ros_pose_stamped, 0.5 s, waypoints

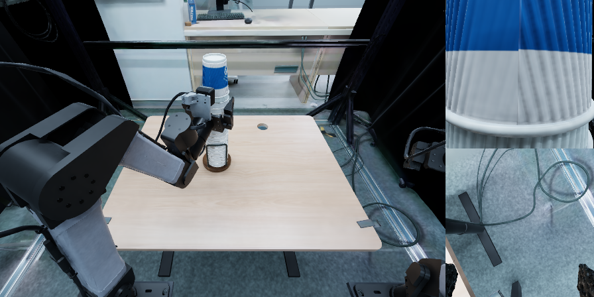R 261 -451 151, 42 -23 -88, -48 -88 1, 93. L 437 106 259, 89 -37 27, -38 -92 2, 93. Camera -52 85 547, 70 1 -71, 0 -100 -1
right_pose: {position: {x: 0.2606, y: -0.4512, z: 0.1506}, orientation: {x: 0.939, y: -0.237, z: 0.241, w: 0.064}}
right_gripper: {position: 0.0933}
left_pose: {position: {x: 0.4370, y: 0.1061, z: 0.2594}, orientation: {x: 0.592, y: -0.111, z: 0.782, w: 0.162}}
left_gripper: {position: 0.0930}

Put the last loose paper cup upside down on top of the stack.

right_pose: {position: {x: 0.2607, y: -0.4512, z: 0.1506}, orientation: {x: 0.939, y: -0.237, z: 0.241, w: 0.063}}
right_gripper: {position: 0.0940}
left_pose: {position: {x: 0.4049, y: 0.1149, z: 0.2743}, orientation: {x: 0.592, y: -0.114, z: 0.764, w: 0.232}}
left_gripper: {position: 0.0940}
